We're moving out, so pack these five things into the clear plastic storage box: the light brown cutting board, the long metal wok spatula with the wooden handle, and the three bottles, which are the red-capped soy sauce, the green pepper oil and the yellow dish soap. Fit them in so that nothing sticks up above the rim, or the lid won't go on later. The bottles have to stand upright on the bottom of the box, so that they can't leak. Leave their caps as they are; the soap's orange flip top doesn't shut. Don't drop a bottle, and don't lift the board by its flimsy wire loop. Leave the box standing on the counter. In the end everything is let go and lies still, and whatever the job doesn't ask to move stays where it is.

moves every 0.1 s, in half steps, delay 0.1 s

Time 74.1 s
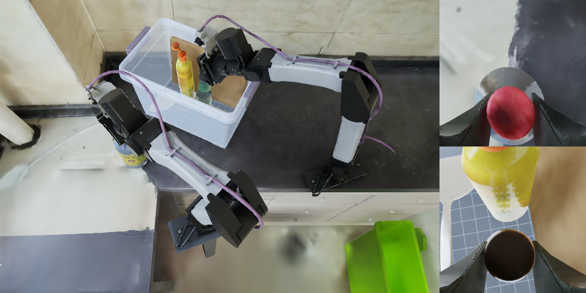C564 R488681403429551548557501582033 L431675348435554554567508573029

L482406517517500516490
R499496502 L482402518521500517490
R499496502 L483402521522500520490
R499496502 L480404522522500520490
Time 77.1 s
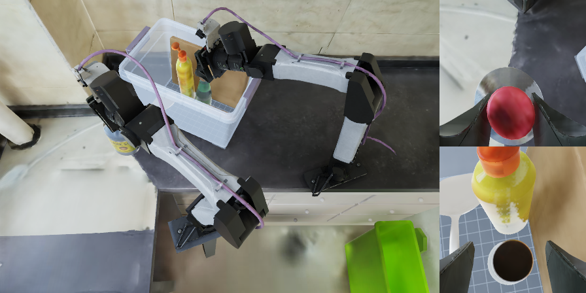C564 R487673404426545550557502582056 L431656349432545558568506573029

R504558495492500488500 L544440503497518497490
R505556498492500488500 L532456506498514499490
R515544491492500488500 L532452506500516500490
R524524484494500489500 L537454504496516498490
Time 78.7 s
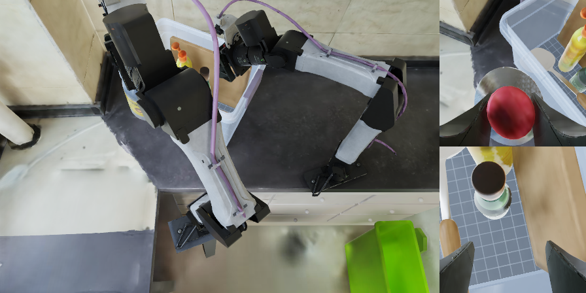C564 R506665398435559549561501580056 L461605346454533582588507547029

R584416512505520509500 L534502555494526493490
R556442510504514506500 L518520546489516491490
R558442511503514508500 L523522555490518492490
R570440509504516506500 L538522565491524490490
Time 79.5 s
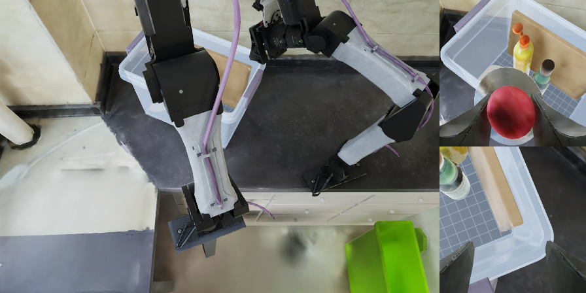C564 R529652401445560558572501569056 L476598356478529593598504521029

R584448506504516506500 L551538581488526493490
R559446503507510509500 L533540567488518493490
R559446498508510507500 L532554565483518493490
R566450497505510504500 L539566563481520494490
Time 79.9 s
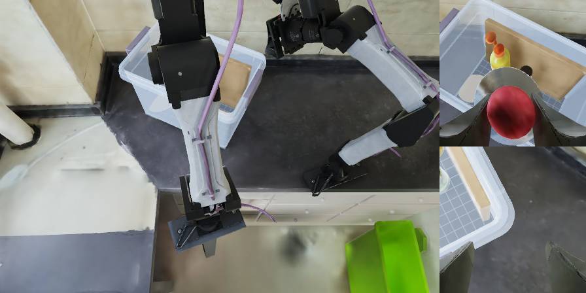C564 R541649402451561562579501562056 L484599363490528595600503509029

R578452499505512504500 L549582570476526495490
R570448498509510506500 L552602569471528497490
R559452494509508506500 L554612565468528498490
R552456493507506505500 L556618559470530501490
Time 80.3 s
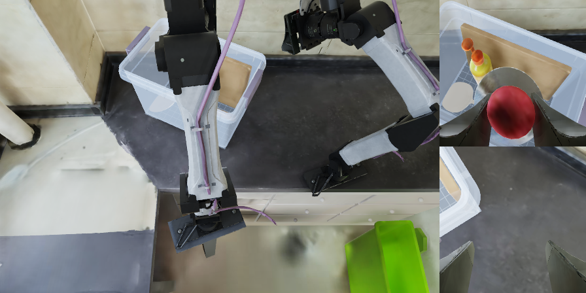C564 R553646402457563565584500555056 L491604371502531595600502498029

R536464495507504505500 L541598543474522500490
R517468494507500505500 L541598538476522501490
R506472491507496505500 L541600536477524504490
R503474493507498505500 L549612539475528503490
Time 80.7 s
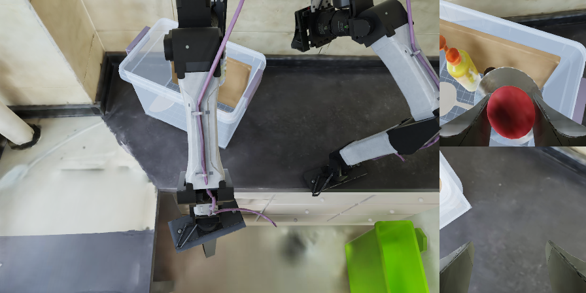C564 R558644403459563566585500552056 L496613377512538592599502487029

R503474493507498505500 L539600527478522502490
R503474493507498505500 L537600530480520503490
R505478493507498505500 L538604535481520503490
R503486497 L540612535481522503490
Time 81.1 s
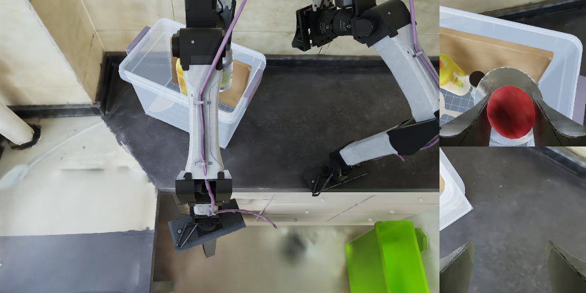C564 R559642402458561567585500553056 L501622382519541589597502478029

R500494500 L538622533480520503490
L536626534480520503490
L530620523480516503490
L523616512480512501490
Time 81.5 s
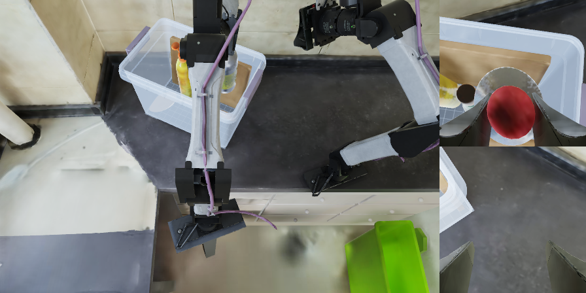C564 R559641401457560568585501553056 L506633388525543587595503470029

L516626504482510501490
L511634494482508501490
L510636485484506502490
L509630478487506501490
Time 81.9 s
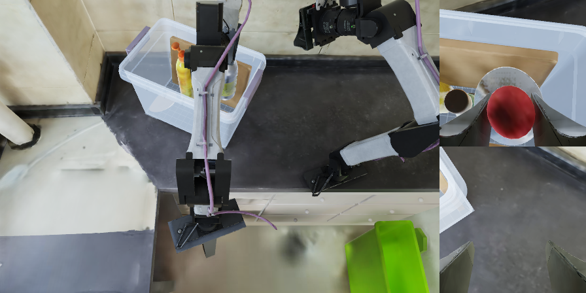C564 R559640401457560568585501553056 L507647392527545585595503468029

L509598478489506500490
L509594478487506499490
L508590480489506500490
L508590480489506500490
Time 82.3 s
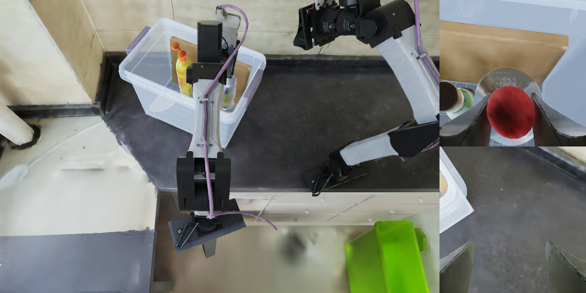C564 R559641402457560568585501553056 L507659392527546585595503468029

L507582477487506499490
L509576478487506499490
L509570478489506500490
L507568477489506500490
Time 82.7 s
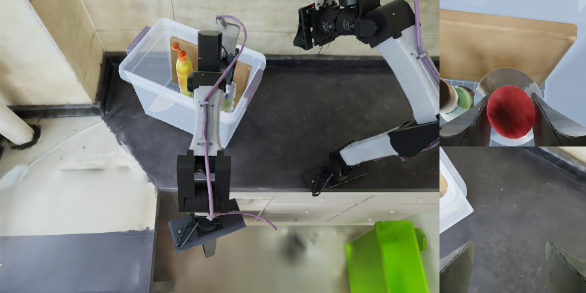C564 R559641402457560568585501553056 L507665392527546584595503468029

L507564477489506500490
L507560477489506500490
L506558479489504500490
L506560479489504500490
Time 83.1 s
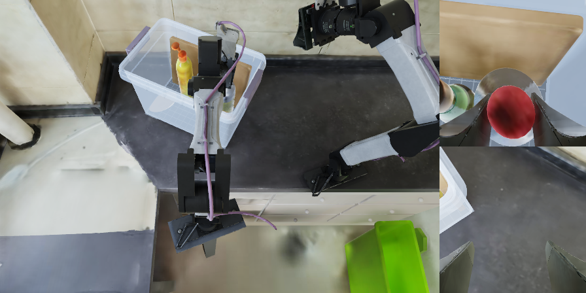C564 R559641402457560568585501553056 L507669392527546584595503468029

L507560477489504500490
L507556477489504500490
L507550477489504500490
L507544477489504500490
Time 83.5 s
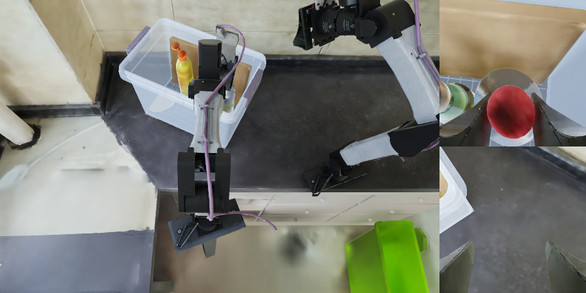C564 R559641402457560568585501553056 L507671392527546584595503468029

L507544477489504500490
L507544477489504500490
L508538481490504498490
L507524488494504500490
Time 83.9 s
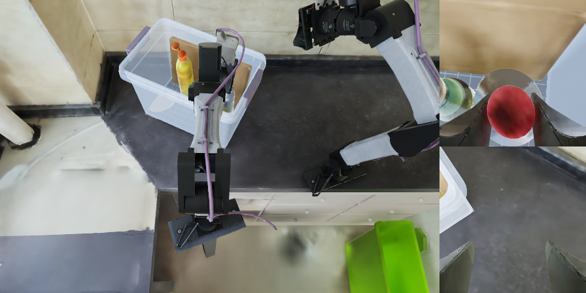C564 R559641402457560568585501553056 L507675390527548583595502468029

L506510491
L504506495
L502508496
L501506498
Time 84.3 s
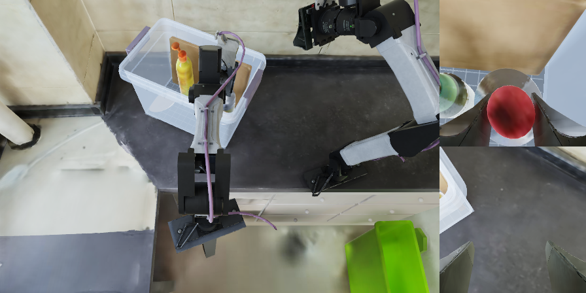C564 R559641402457560568585501553056 L507676389528549582594502466029

L501506498
L501512498
L501516498
L501516498498500499524
L500516500496500500524
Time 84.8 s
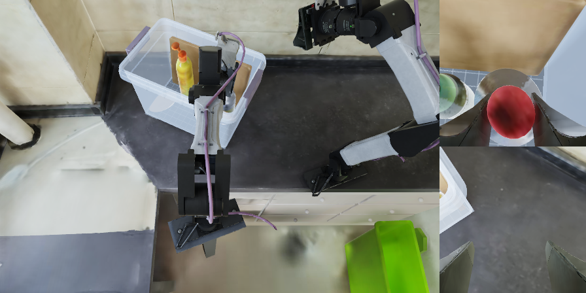C564 R559641402457560568585501553056 L507676389529548583594502466030

L500516500496500500520
L497530497491498501500
L494536498488498502500
L494538498487496501500
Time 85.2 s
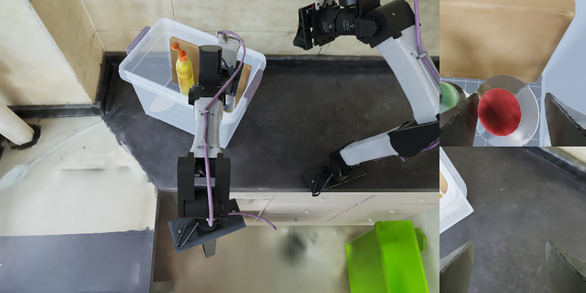C564 R559641402457560568585501553056 L508673389531544584594503465051

L494538498487496501500
L487518484487496501500
L480498468488496502500
L477470467
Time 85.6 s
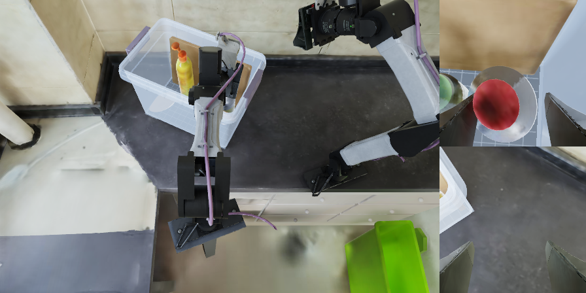C564 R559641402457560568585501553056 L508676387531550581594500465051

L477438471506498502500
L476414486512496503500
L477398497514494502500
L473374498518484503500
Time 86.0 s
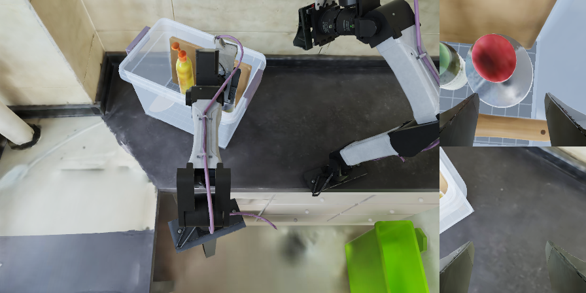C564 R559641402457560568585501553056 L506673381529555579594499466051

L467358491517476505500
L460346486519468506500
L459344483521462506500
L460366482517462505500
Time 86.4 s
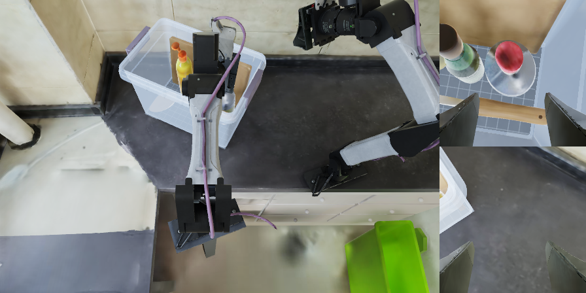C564 R559641402457560568585501553056 L503655378521553583597503474051

L464384481516464502500
L472420489513472501500
L481448494511482500500
L486468498508488501500
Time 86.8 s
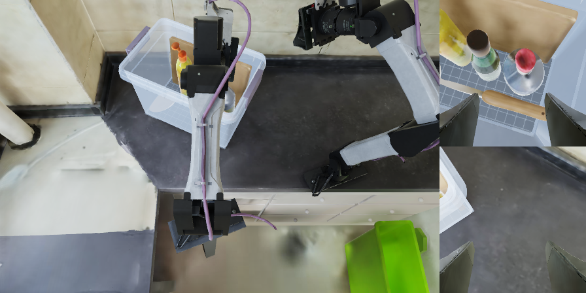C564 R559641402457560568585501553056 L500642376509549587599506487051

L490472498506492500500
L493472497506492500500
L493472497507494499500
L494476500507496499500
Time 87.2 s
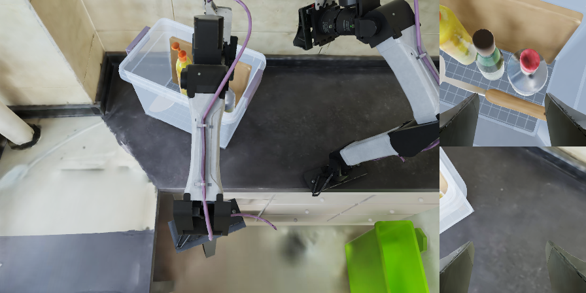C564 R559641402457560568585501553056 L499641376506548587599506490051

L496484498
L496490498
L496494498
L498496499
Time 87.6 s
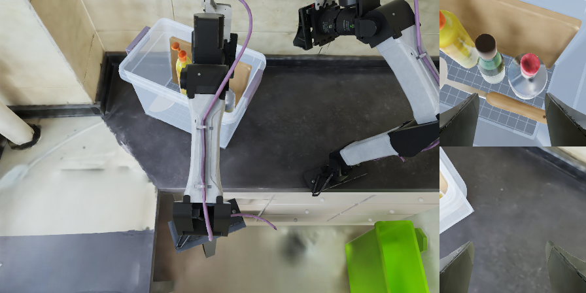C564 R559641402457560568585501553056 L499639375505546588599506491051

hold
hold
hold
hold
